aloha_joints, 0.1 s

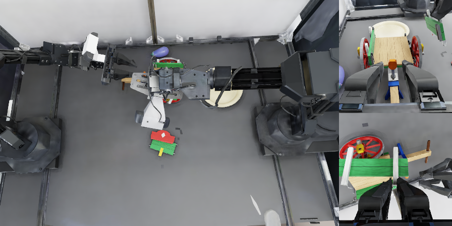R joints -7 16 -5 -20 65 -78, 131 9 184, 35 21 -91, 17 94 28, 7. L joints 53 16 38 74 -64 -34, 226 79 138, -14 -97 -22, -99 14 0, 29. Camera -162 -30 810, 31 -1 -95, -6 -100 -1
[0.925, 0.285, 0.671, 1.287, -1.114, -0.602, 0.46, -0.128, 0.282, -0.085, -0.357, 1.130, -1.366, 0.11]

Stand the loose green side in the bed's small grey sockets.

[0.925, 0.285, 0.671, 1.287, -1.114, -0.602, 0.48, -0.091, 0.350, -0.170, -0.497, 1.273, -1.400, 0.00]
